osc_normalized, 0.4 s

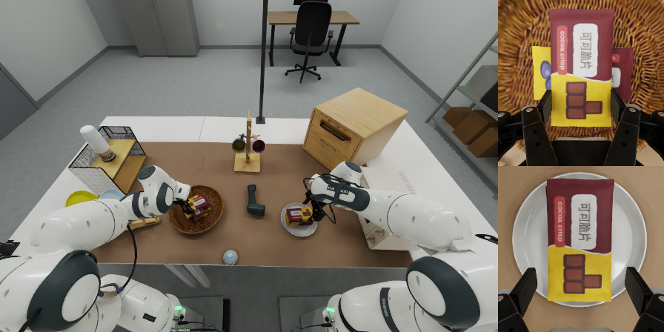R 394 -258 63, -5 32 -95, 99 10 -2, 87. L 420 325 71, 14 -20 -97, -84 -54 0, 66. Camera -81 17 964, 65 1 -76, 1 -100 -1

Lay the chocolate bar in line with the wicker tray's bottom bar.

[0.000, 0.000, -0.006, 0.000, 0.000, 0.000, -1.00, -0.002, 0.005, -0.009, -0.007, -0.002, 0.004, 0.41]
